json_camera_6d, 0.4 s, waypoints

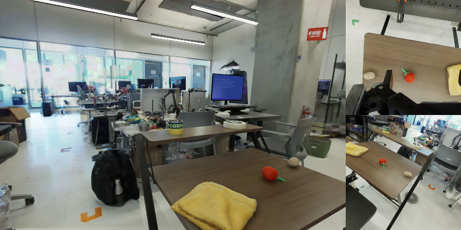R 474 -116 373, 1 98 22, -82 14 -56, 89. Camera 332, 2 -99 -16
{"arm": {"position": [0.474, -0.116, 0.373], "rotation": [0.578, 0.169, -0.798, -0.816, 0.137, -0.562], "gripper": 0.089}}

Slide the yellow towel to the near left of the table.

{"arm": {"position": [0.419, -0.003, 0.485], "rotation": [0.583, 0.228, -0.780, -0.811, 0.112, -0.574], "gripper": 0.089}}
